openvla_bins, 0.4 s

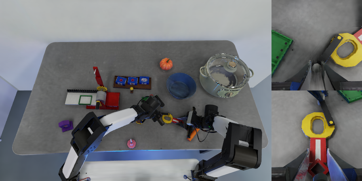R 239 172 926, -71 8 70, 34 -83 44, 25. L 123 124 938, 48 11 87, 57 72 -40, 15. Camera 914, 0 -47 -88

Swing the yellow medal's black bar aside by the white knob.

128 128 128 128 128 128 0 131 120 132 128 133 137 43
